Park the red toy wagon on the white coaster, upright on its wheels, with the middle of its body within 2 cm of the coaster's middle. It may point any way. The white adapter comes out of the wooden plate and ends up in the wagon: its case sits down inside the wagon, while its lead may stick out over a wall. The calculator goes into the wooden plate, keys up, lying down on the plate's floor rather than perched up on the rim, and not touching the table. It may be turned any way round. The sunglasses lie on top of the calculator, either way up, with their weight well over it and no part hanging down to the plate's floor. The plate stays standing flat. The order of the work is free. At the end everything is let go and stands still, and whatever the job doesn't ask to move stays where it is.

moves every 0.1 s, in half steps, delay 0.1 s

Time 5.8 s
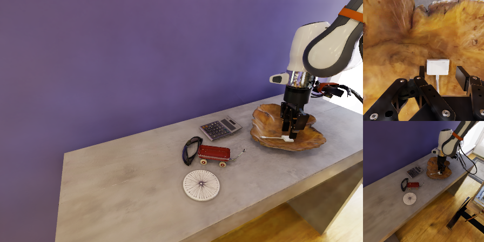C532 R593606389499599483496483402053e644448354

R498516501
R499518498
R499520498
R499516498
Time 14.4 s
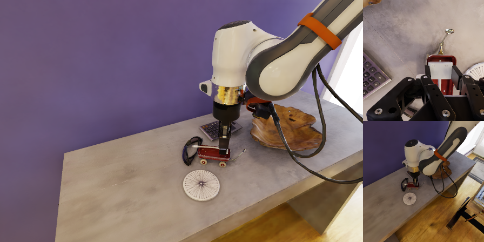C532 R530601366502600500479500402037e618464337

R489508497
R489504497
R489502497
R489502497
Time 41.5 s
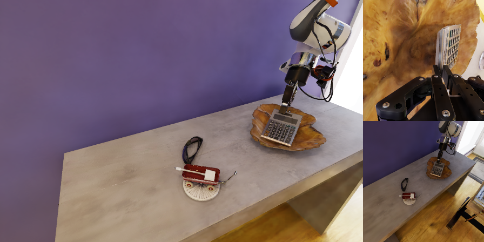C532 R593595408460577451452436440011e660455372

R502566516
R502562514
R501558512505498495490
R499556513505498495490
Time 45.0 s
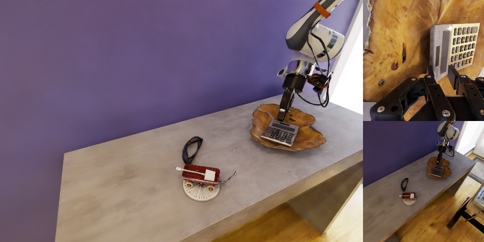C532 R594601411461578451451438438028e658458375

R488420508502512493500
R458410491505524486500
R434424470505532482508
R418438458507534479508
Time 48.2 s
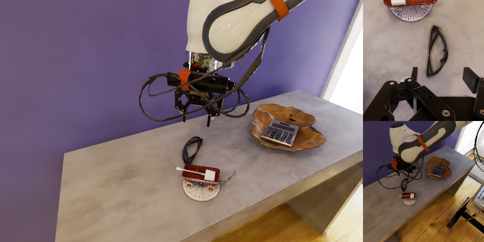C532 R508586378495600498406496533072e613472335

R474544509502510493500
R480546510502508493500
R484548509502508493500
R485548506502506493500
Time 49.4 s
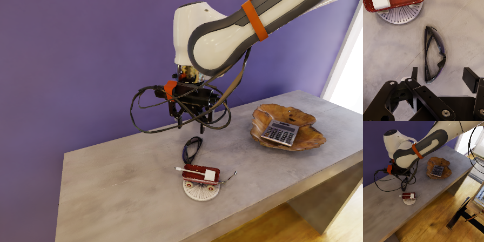C532 R505593379500600500408500540072e608483335

R494510502
hold
R499494502
R502494501
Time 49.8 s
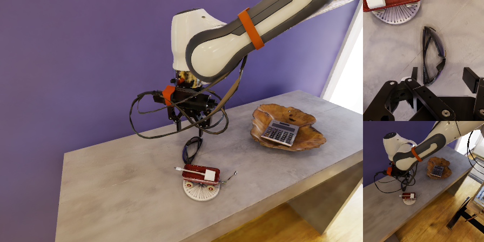C532 R504595379501600501408500540072e607485335

R504494501
R504498499
R504498499
R504498499
R504498499
R503498497
R503498497
R503498495
R503498495
R505520495
R507540494
R507560494
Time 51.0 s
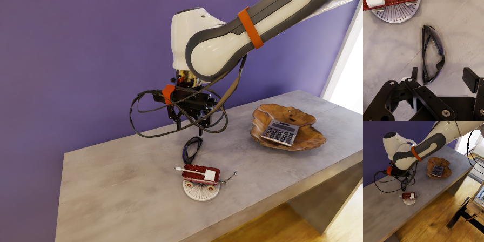C532 R505595379501600500408501540072e607486335

R501570498
R494564502
R488558503502498506500
R486550504502498506500
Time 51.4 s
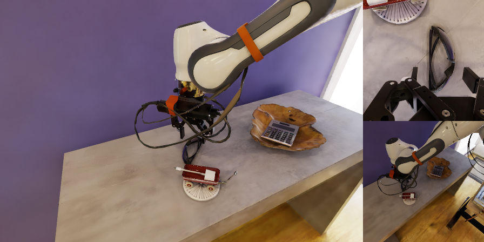C532 R508603378503600500408503540072e606488335

R485542504502498506500
R483534505502498506500
R481530507502500506500
R481530507500500506500
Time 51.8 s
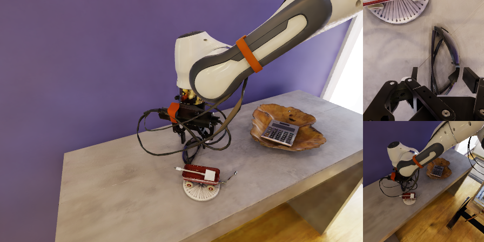C532 R508607378503600500408503540072e606490336

R479530506500500506500
R479532506500500506500
R477534506502498508500
R477528506502498508500
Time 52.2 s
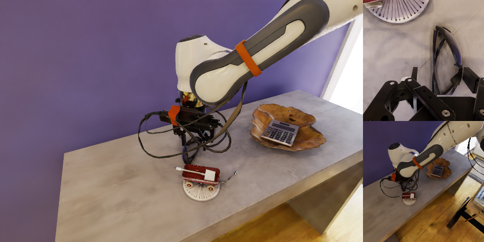C532 R508610378503600500408503540072e606491336

R476524504502498506500
R478518504500498506500
R479514506500498506500
R479512506500500506500
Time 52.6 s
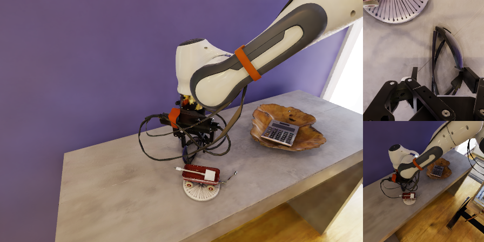C532 R508611378503600500408502540072e605493336

R479512506
R483512505500498506460
R486512502499498504460
R492508500501498502460
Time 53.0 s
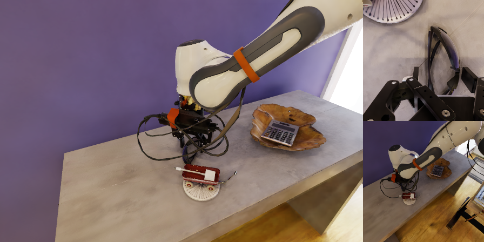C532 R506612379500600500408500540058e605494336

R496502499500500500460
R498498499500500500460
R502498499500500500460
R504498499499500498460
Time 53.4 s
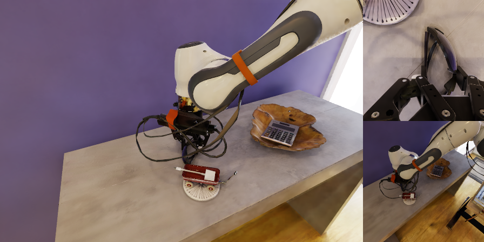C532 R505613379500600500408500540048e605496337

R504498499
R504498499
R504498499
R504498499
R504498499
R504498501
R504498501
hold
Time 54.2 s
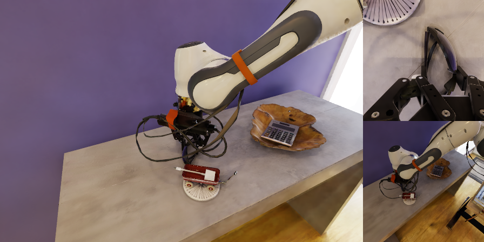C532 R505613379500600500408500540048e605495337

hold
R502478501
R501458502
R502422499
R503390497
R517370495
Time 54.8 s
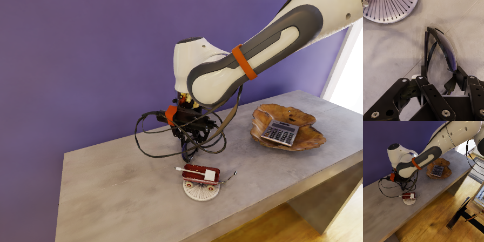C532 R504608380500600500408500540048e606493337

R534364495
R570400500
R600436502
R621468502
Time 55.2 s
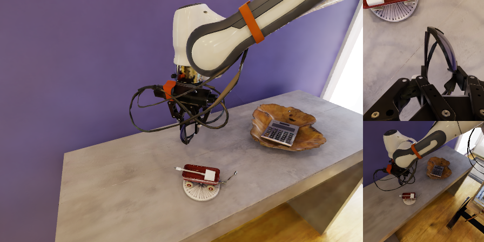C532 R507590381500600499408500540048e609481336

R628486505
R629492502
R629490500
R597486492
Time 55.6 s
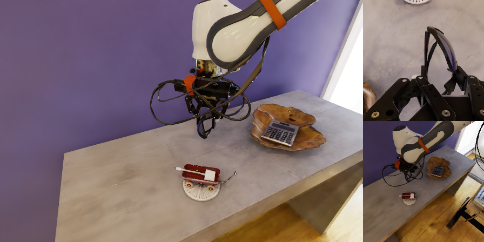C532 R520590384501600499408501540048e614470335

R595484493
R598484494
R608486500
R586486497
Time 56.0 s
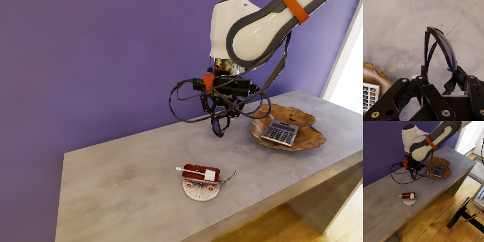C532 R534590386502600500409502540048e619462335

R590486496
R593484498
R604486501
R584486498
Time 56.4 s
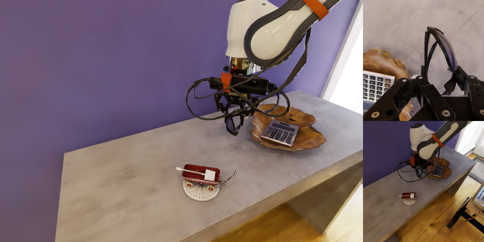C532 R545590388502600500409502541048e624456335

R586484497
R590484496502498506490
R601484499502496506490
R582486496502496506490
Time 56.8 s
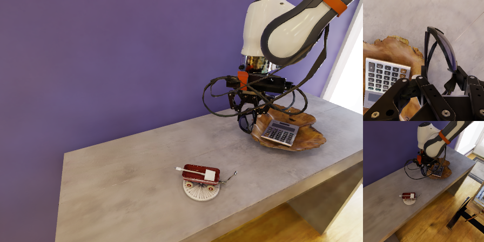C532 R557590390502600499409502541048e629451335

R586484497
R588484497
R599484500
R580484497
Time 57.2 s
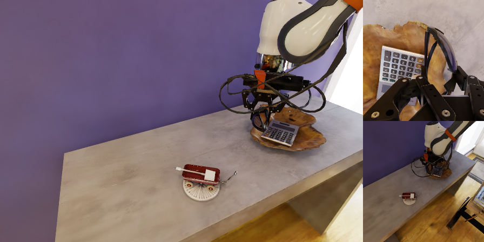C532 R568590392502600499409502540048e634447336

R582486496
R584490498
R586494497
R580512497
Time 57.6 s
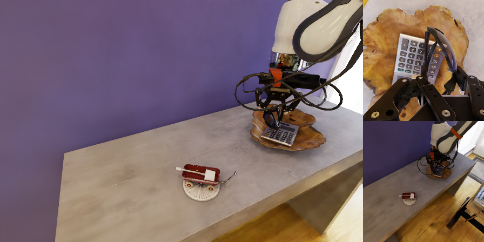C532 R579591394502600499409502540048e639444337

R567524494
R547524491
R526528489
R509532489
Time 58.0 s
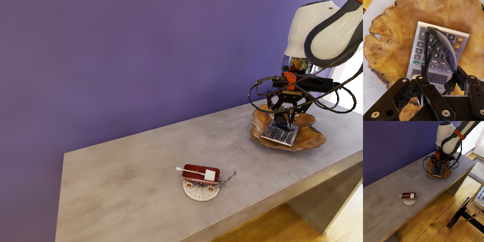C532 R588594395502600499409502540048e640443338

R501534489
R500532492
R500528494
R498526494
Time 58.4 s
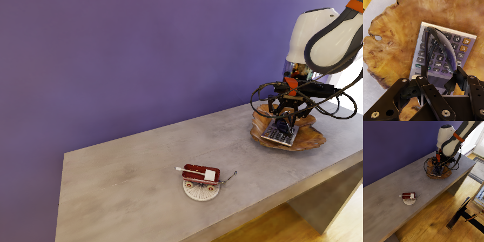C532 R589598394501600499408502540048e638445339

R497524497
R497522497
R495522497
R493520498
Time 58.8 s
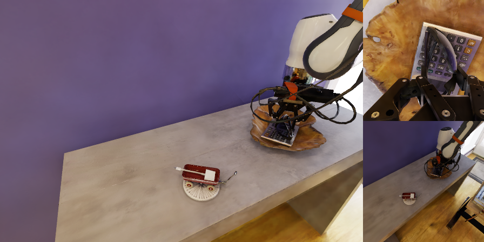C532 R589601393501600499408502540048e637446340

R494514500
R494508500
R494504500
R493502498
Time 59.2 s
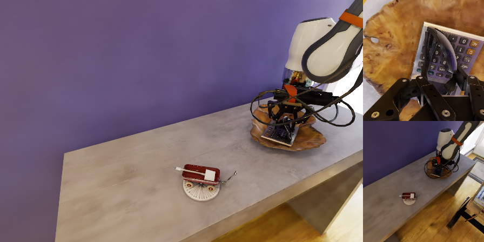C532 R589603394501600499408502540048e636447341

R493502498
R495502497
hold
R503502497
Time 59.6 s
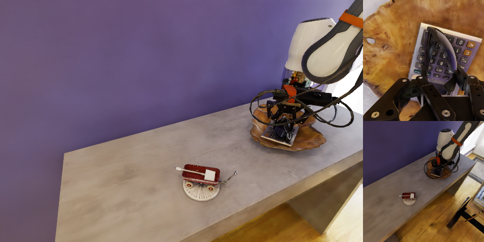C532 R588603394500600500408500539048e636448341

R503500497
R503500497
hold
hold
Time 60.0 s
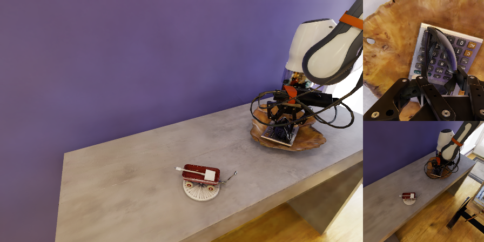C532 R588603393500600500408500539048e636448342

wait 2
R500498500500500500525
R500498500500500500525
R500498500500500500525
R500498500500500500518
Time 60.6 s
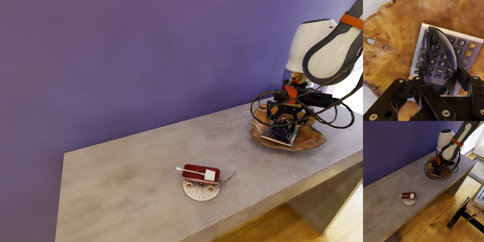C532 R588603393500600500408500539064e636448342

R500498500500500500508
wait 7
R500478500
R500460500
R502426499
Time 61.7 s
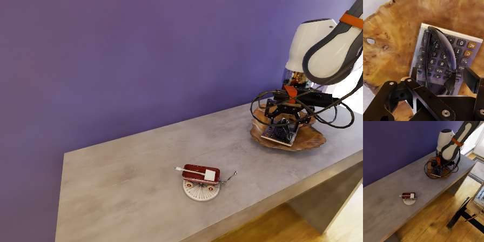C532 R587602394499600501408499539073e638446341

R507398496
R510378491
R511368487
R512384484
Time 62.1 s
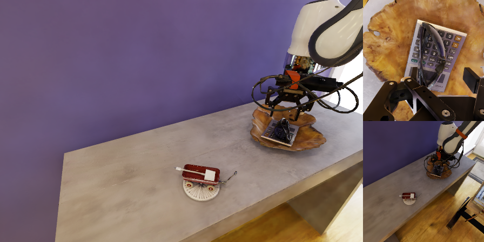C532 R587588395498600501407498538073e645440337

R514404484499504496500
R515442486499504496500
R513472488498504494500
R512492491498504494500
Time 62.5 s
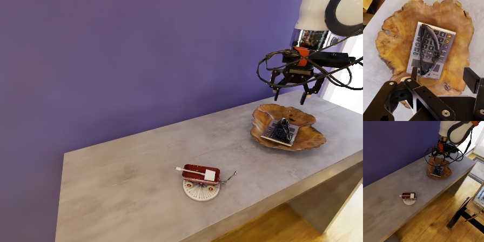C532 R587575394497600500408497538073e654435334

R511502493500504494500
R509502495500504494500
R507502496500504494500
R505500496
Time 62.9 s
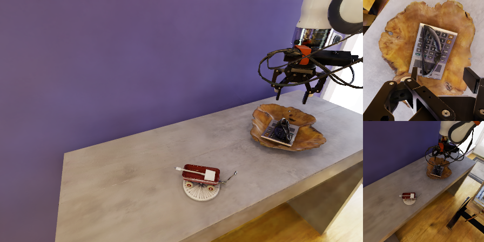C532 R588576393499600500408499539073e655434333

hold
hold
hold
hold
